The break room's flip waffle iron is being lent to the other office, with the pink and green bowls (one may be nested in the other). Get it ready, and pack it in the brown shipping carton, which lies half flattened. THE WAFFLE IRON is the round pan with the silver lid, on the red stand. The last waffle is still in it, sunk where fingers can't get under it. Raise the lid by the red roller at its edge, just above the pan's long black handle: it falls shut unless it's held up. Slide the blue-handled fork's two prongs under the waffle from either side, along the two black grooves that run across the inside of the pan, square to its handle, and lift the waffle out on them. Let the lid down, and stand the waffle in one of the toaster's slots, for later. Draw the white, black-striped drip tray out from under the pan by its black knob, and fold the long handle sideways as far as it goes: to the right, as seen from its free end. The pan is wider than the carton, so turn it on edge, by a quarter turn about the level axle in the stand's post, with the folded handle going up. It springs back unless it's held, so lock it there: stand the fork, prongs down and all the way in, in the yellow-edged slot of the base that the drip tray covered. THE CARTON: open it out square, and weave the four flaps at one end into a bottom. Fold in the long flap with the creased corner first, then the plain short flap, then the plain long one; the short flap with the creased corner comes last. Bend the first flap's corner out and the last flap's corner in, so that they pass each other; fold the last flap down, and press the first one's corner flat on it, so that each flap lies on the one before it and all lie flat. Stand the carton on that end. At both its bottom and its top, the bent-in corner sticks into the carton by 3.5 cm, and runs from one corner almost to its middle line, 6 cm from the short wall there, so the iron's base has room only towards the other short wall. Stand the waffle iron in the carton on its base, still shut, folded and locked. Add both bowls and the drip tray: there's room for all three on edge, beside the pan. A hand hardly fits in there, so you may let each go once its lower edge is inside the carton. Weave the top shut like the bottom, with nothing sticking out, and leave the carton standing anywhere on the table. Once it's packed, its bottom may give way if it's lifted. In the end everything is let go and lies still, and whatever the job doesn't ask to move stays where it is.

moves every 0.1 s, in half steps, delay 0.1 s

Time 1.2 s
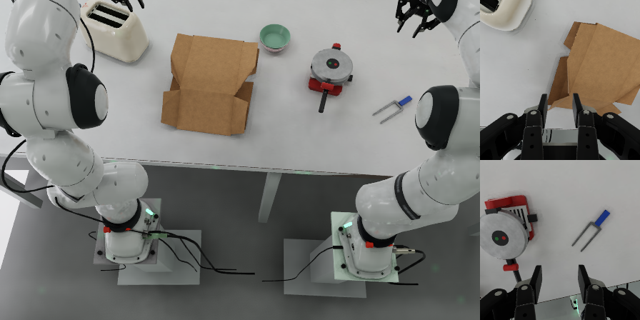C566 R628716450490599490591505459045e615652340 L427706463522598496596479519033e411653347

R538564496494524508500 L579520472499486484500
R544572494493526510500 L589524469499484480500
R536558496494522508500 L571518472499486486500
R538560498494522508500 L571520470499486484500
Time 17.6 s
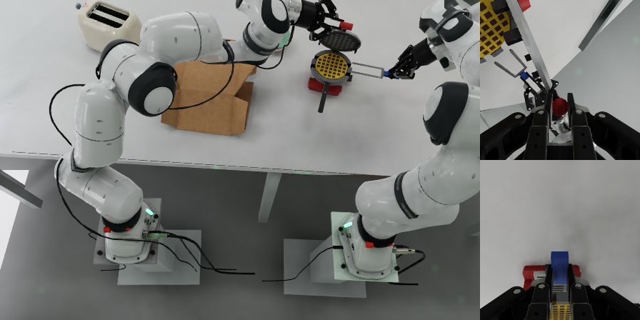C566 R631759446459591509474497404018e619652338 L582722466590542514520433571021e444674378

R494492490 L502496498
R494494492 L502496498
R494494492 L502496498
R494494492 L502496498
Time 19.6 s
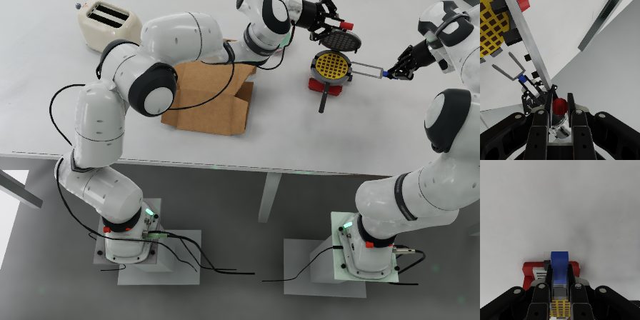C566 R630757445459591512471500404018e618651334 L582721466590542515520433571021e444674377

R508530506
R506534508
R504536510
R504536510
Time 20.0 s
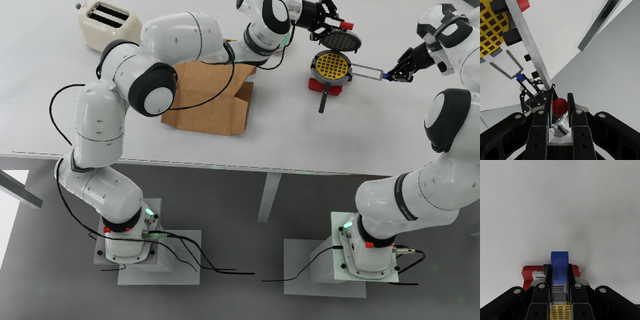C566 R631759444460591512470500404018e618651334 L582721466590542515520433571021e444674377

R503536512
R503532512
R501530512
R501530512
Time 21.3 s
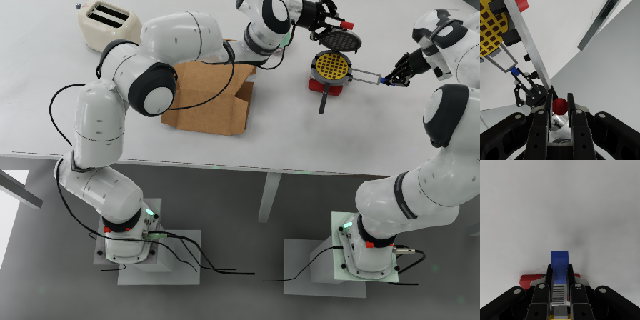C566 R631765444460591512471499404018e618651337 L582721466590542515520433571021e444674378

R503512510
R503512510
R503512510
R503512510
R503512510
R503512510
R504510508
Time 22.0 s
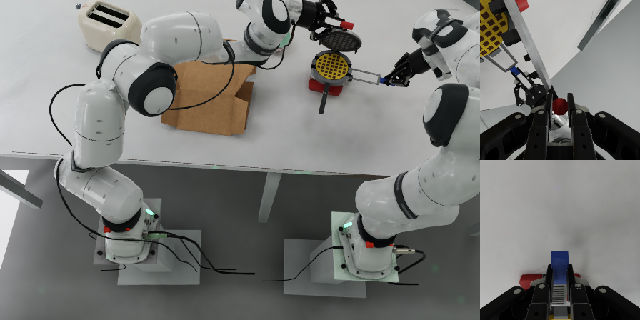C566 R630765445460591512471500404018e618651338 L582721466590542515520433571021e444674378

R504506508
R504502506
R502500504
R502500504
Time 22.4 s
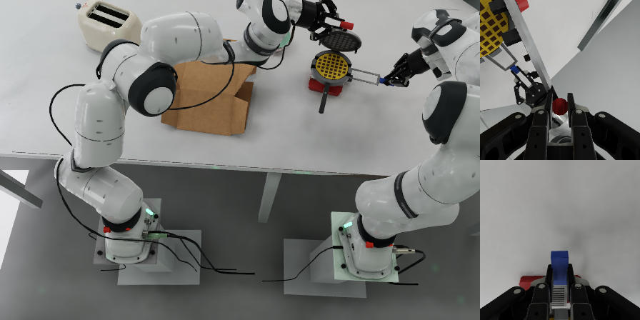C566 R631767445460591511472500404018e618652339 L582721466590542515520433571021e444674378

R502500504
R502500504
R502500504
R502498504
R502498504
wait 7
R494500498
R488500499498500498490
R482500499
R476500497498500494490
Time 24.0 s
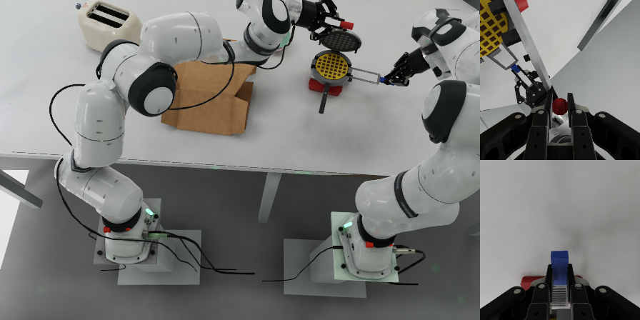C566 R631767446460591511472500404018e618652340 L582721466590542515520433571021e444674378

R468498500498500494490
R462498502498502494490
R458498502498502494490
R456496502500502494490
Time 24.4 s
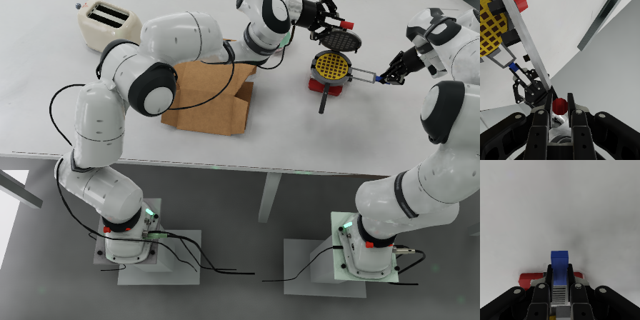C566 R627767447460591511472499404018e618652340 L582721466590542515520432571021e444674378

R456496502
R454494500
R454494500
R454494500
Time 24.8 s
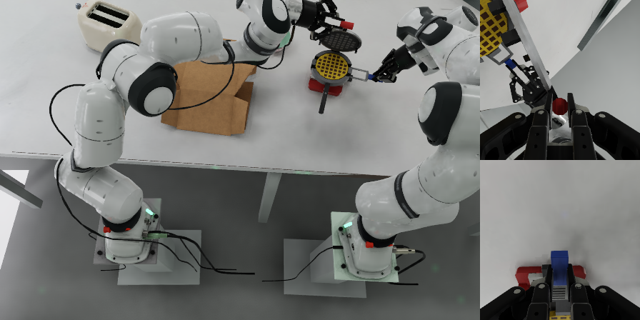C566 R620766449461591510473499404018e617652340 L582721466590542514520432571021e444674378

R456492498
R460492498
R466492496
R476492493
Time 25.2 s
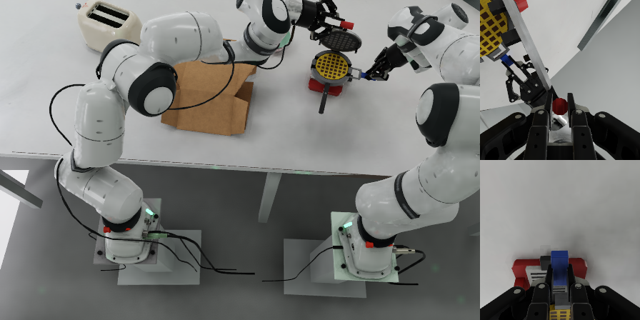C566 R614766450462592510473499404018e616652341 L582721466590542514520432571021e444674378

R480492493
R480492493
R476492495
R474492495
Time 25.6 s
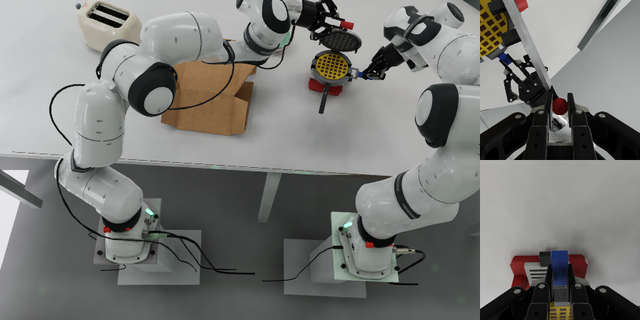C566 R612766451462592509473499404018e615652341 L582721466590542514520432571021e444674378

R476492495
R482492493
R488492493
R490492493
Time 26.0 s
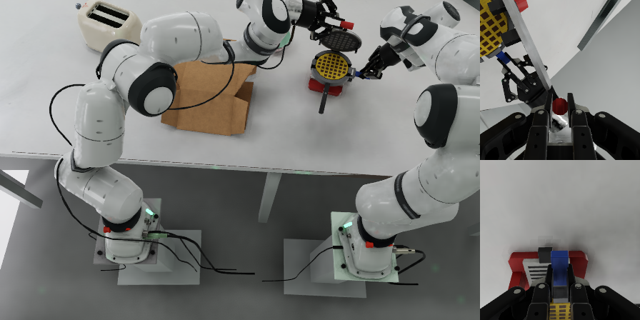C566 R610766451462592509473499404018e615652341 L582721466590542514520432571021e444674378

R492492492
R492492492
R492492492
R492492492
R492492490
R491492488
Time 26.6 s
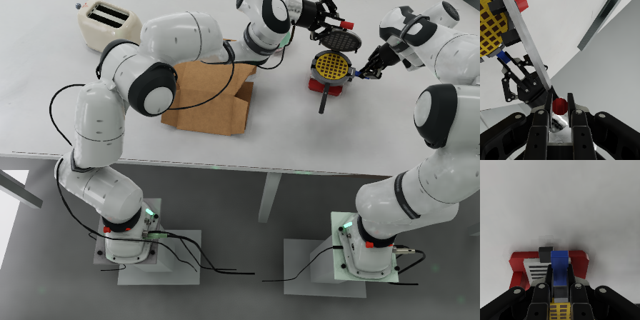C566 R610766452462592510472499404018e615652341 L582721466590542514520433571021e444674378

R495492488
R497492490
R498492492
R498492494
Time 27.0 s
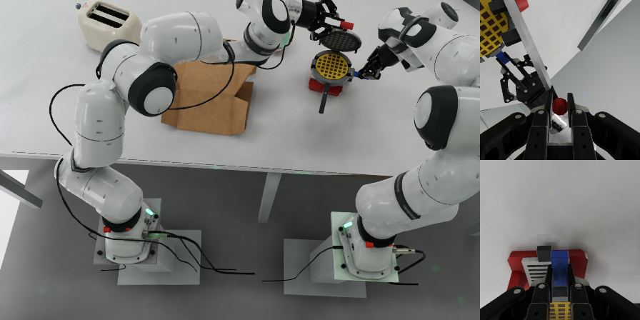C566 R609766451463592510472499404018e615652340 L582721466590542514520433571021e444674378

R498492494
R500492494
R500494494
R500494496
R500496496
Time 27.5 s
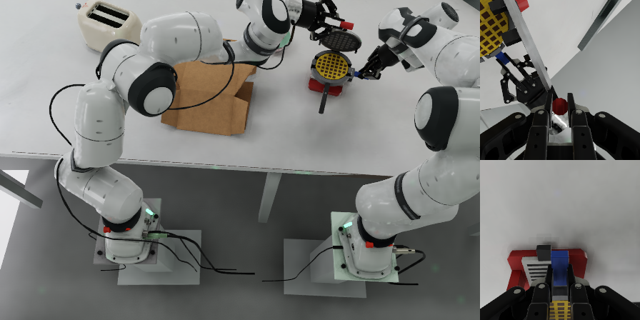C566 R609766451463592511472499404018e615652339 L582721466590542514520433571021e444674377

R500496496
R500496496
R500496496
R500496496
R500496496
R500496496
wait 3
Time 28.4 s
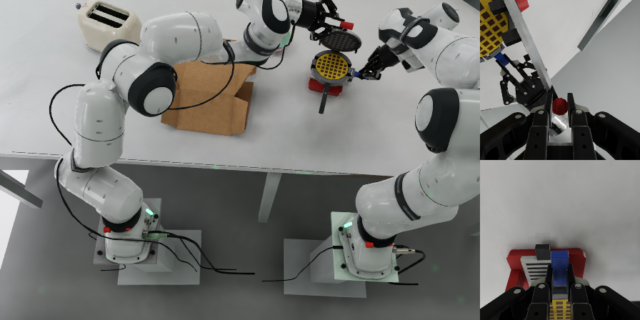C566 R609765450463592511472500404018e615651338 L582721466590542514520433571021e444674377

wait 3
R500492504
R502484504500498502490
R502478506
R502472506
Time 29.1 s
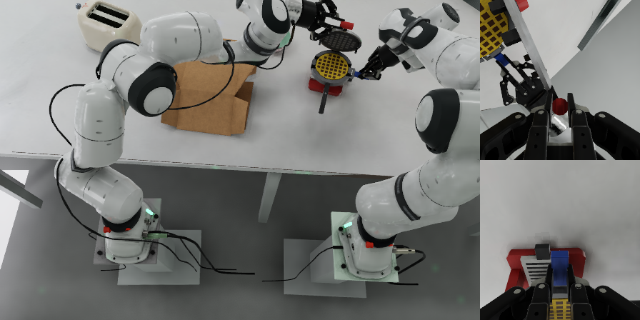C566 R609765450463592511472500404018e615651338 L582721466590542514520433571021e444674377

R504470506498496504490
R504468502498496506490
R504476500496496504490
R506484500496496504490
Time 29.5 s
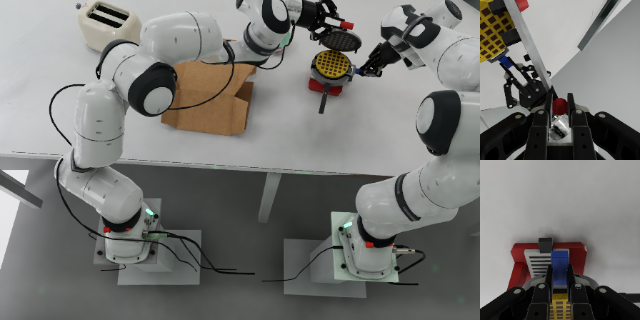C566 R608761451462592512472501404018e615651337 L582721466590542514520433571021e444674377

R506490498496496504490
R506492498
R506494498
R506494500
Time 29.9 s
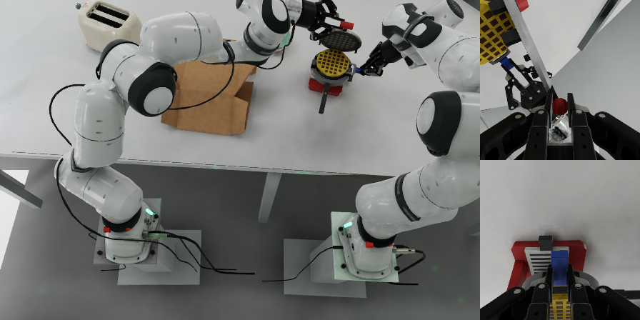C566 R608761451461591512472501404018e615651336 L582721466590542514520433571021e444674377

R506494500
R506494500
R506494500
R506494500
R506494502
R506498502
R504502504
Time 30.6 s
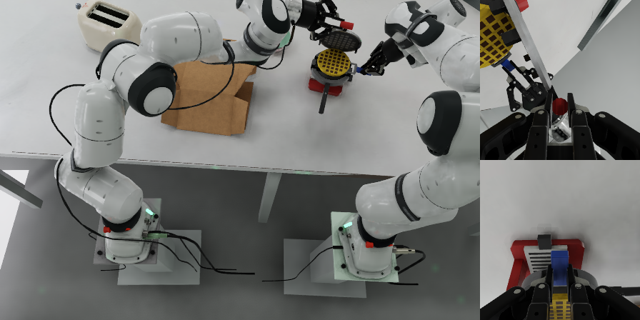C566 R609759451460591511473499404018e615651336 L582721466590542514520433571021e444674377

R502506502
R500508502
R500508502
R500508502
R500508502
R500508502
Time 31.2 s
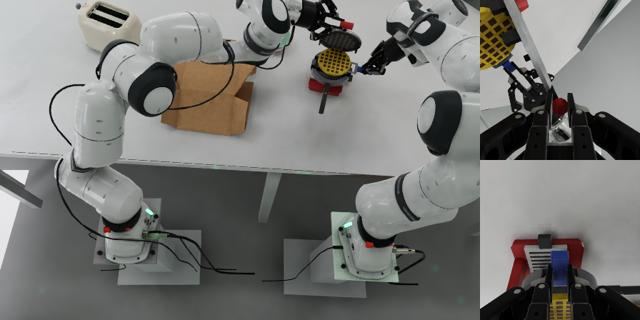C566 R609759451460591511473499404018e615651336 L582721466590542514520433571021e444674377

R500508504
R500508504
R500504504
R500502504
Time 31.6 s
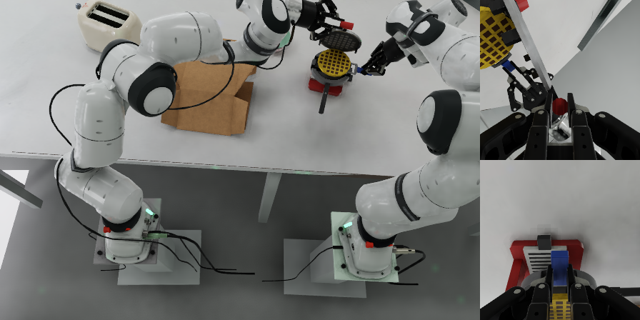C566 R609760450460591510474499404018e615651337 L582721466590542514520433571021e444674377

R500500504
R500500504
R500498500
R502496494500502498490
R503494488
R505490482500502496490
R517490477
R527488471
R538488466
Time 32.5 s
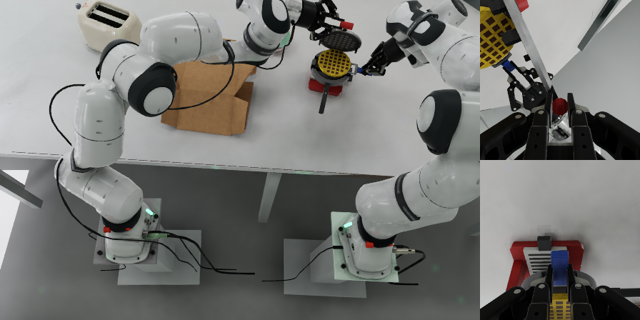C566 R610760450460591510473499404018e615651337 L582721466590542514520433571021e444674377

R546486464
R554486461
R560488459
R566488457
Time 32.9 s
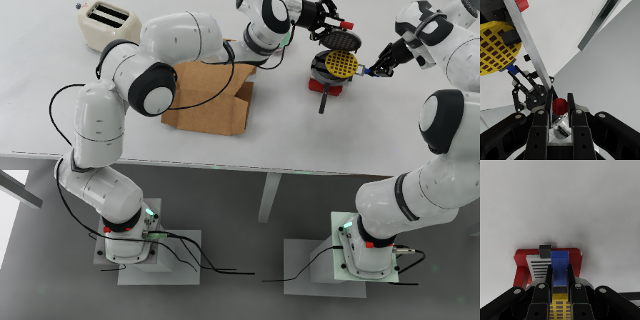C566 R617759448460591510472499404018e616651336 L582721466590542514520433571021e444674377

R572490456
R574490456
R574488458
R574488460
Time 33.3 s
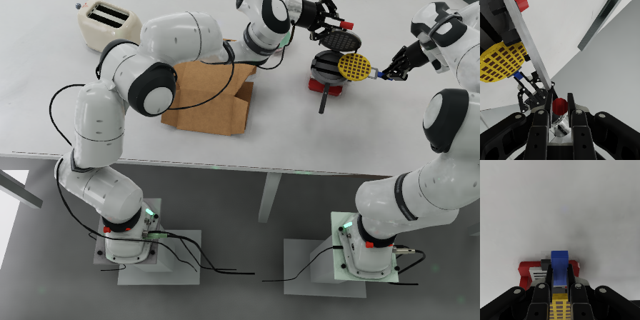C566 R628759445460591510472499404018e618651335 L582721466590542514520433571021e444674377

R574486462
R574484464 L495512474
R574486464 L487522449
R551488473 L480534427
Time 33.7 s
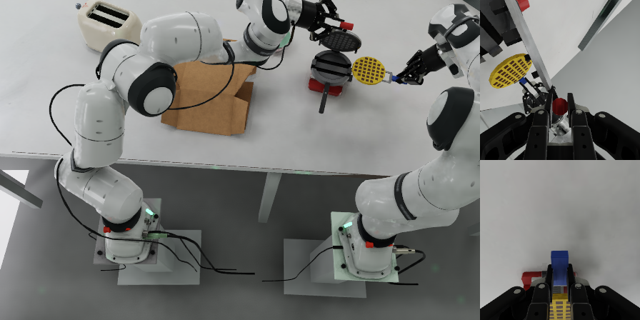C566 R639758441460591511472499404018e619651334 L582722465590542514520432571021e444674377

R529492481 L473544411
R509494488 L471558407
R501496490498498494490 L471566409
R499496490498498494490 L472572417
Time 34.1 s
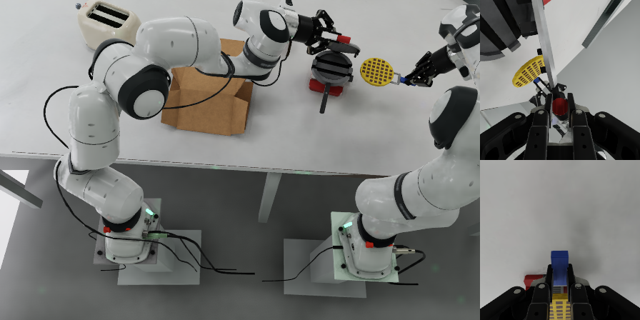C566 R644757439460591512472500404018e620651333 L579727455590541515520431570021e441670373

R500496492 L474578425
R500496492 L477582435
R500496492 L479588441
R500496492 L481592451
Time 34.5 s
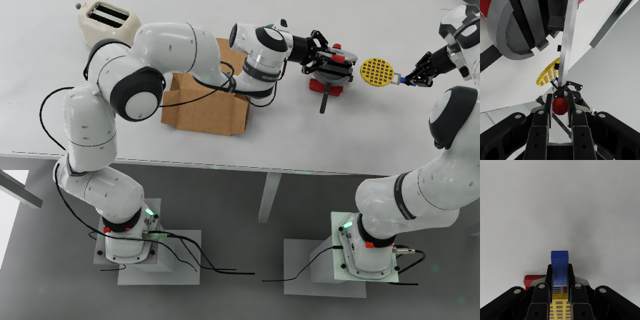C566 R644757439460591511472500404018e620651333 L577737444590541515519432570021e439668371

R500496492 L484592459
R498494494 L487574471
R496494496 L491570480
R494494496 L493566484
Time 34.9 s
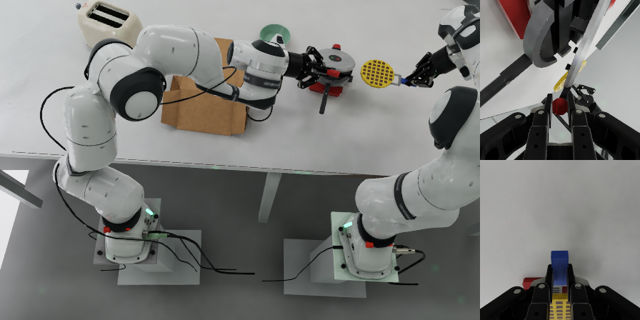C566 R645757438461592510474500404018e620651333 L575747439590541515519431570021e439668372

R496494496 L493564488
R496494496 L494562490
R496494496 L496558494
R496496496 L496552496
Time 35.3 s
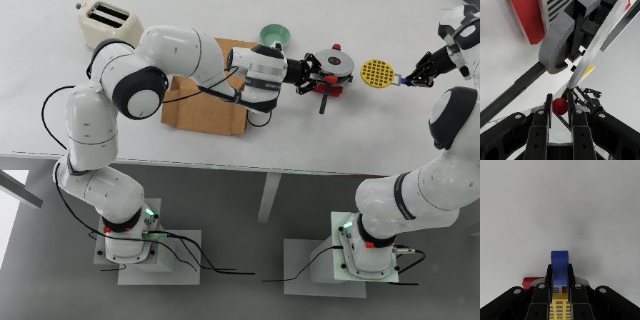C566 R645757438461592510474500403018e620651333 L574752437590541515520431570021e440669373

R496496496 L496544498
R496496496 L496542498
R496496496 L496542500
R496498496 L496546500
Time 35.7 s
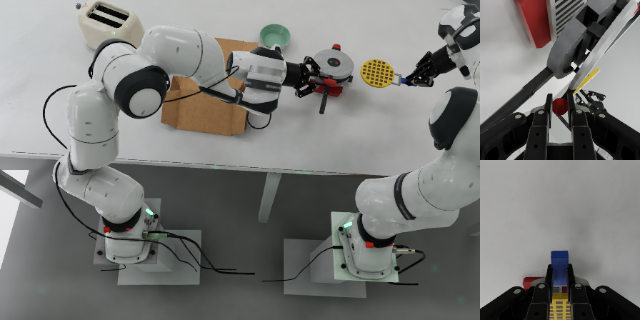C566 R645757438462592510474500404018e620651333 L574755437590541515520432570021e441670374

R494498496 L496546500
R496500496 L496542500
R496502496 L498536502
R498502496 L498530502
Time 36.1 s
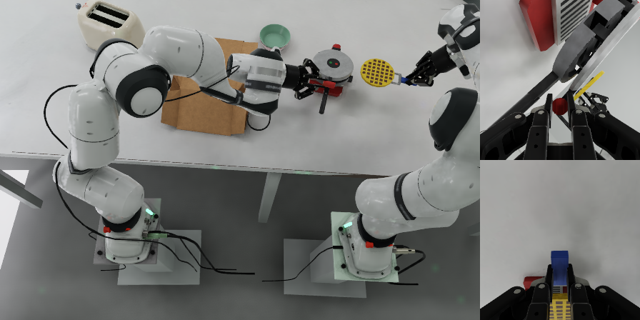C566 R644756438462592510473500404018e620651333 L574758436590541515520432570021e441671375

R498502496 L498528502
R498502496 L498526502
R498502496 L498526502
R498502496 L498526502
R498502496 L498526502
R498502496 L498526502
R498502496 L498524502
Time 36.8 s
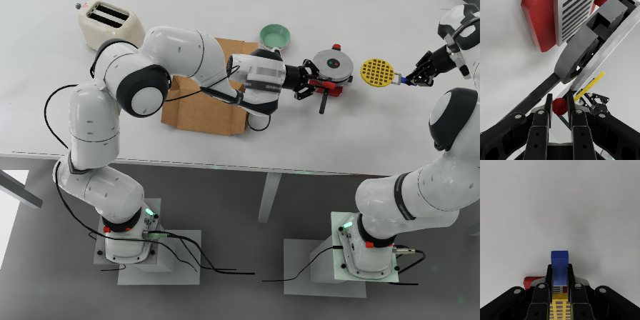C566 R644757438462592510473500404018e620651332 L574759436590541515520432570021e441671375

R498502496 L498518502
L498510502
hold
hold
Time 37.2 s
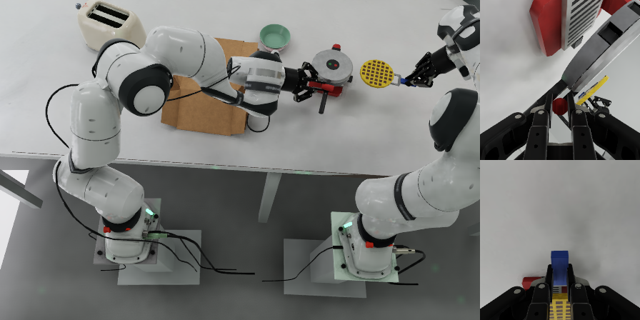C566 R644757438462592510473499404018e620651332 L574762436590541514520432571021e442672376

hold
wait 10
L500498502500498502521
L500498502500498502521
L500498502500498502521
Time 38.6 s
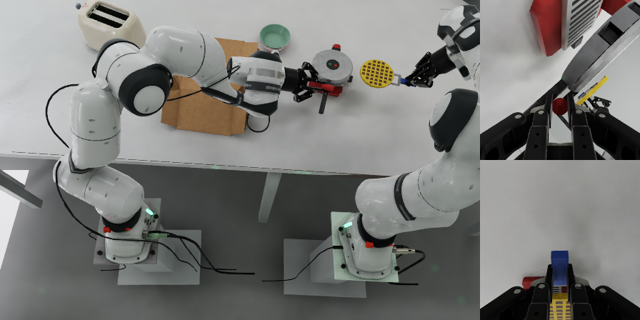C566 R644757438462592510473499404018e620651332 L574762437590542514520433571025e442672376

L502498500500500500513
L504500494
L503502490
L503502490
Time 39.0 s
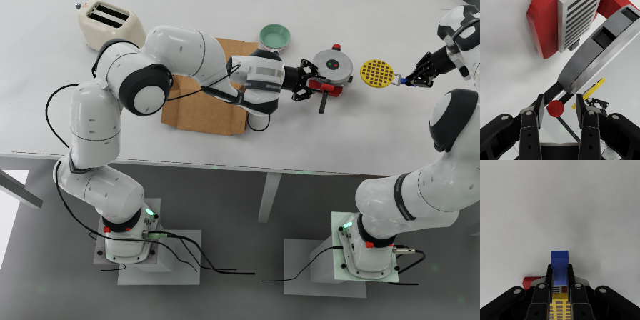C566 R644757438462592510473500404018e620651332 L574761438590542515519432571041e442672376

L503502490
L503502490
L503502490
L504502492
L502502492
L500502494
R496482502 L478492493
R492462504 L457482490
R488444507 L442466497508506496500
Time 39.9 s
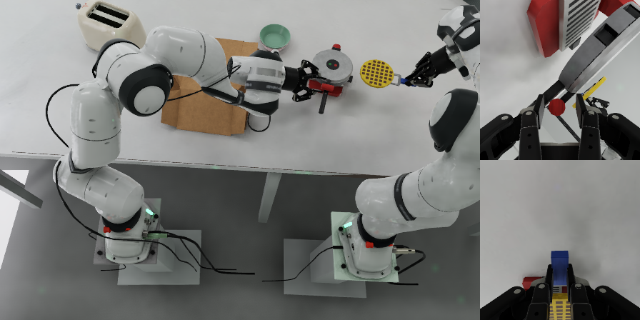C566 R644756438462592510473500404018e619651332 L574761437590542515519432571041e441672376

R484430505 L430452504514512491500
R482426503 L441444515523520485500
R482426501 L451448524529528483500
R480428501 L463456530535532480500
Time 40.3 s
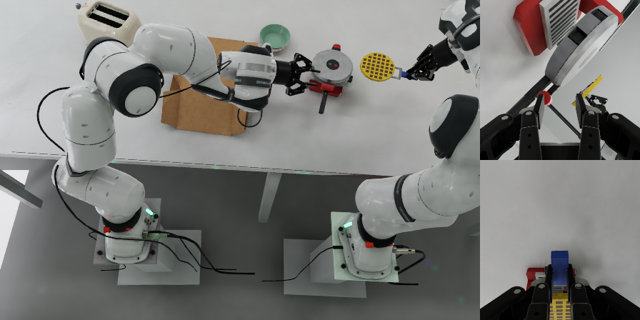C566 R642748439463592512472501404018e619650328 L567754441592536515518427566041e436668373

R478432503 L474462531535534480500
R468440508 L480466531537536480500
R461446512 L484466531537536480500
R449460515 L488466537537536478500
